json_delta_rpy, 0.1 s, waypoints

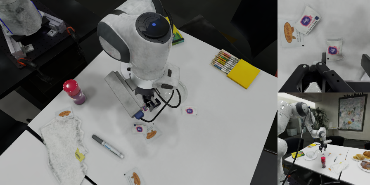R 634 75 69, -5 -2 -100, -96 26 4, 64. Camera 801 -134 653, -30 34 -89, 74 67 1

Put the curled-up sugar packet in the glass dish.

{"arm": {"position": {"x": 6.9, "y": 2.9, "z": -1.6}, "rotation": {"roll": 0.8, "pitch": -1.9, "yaw": 1.5}}}
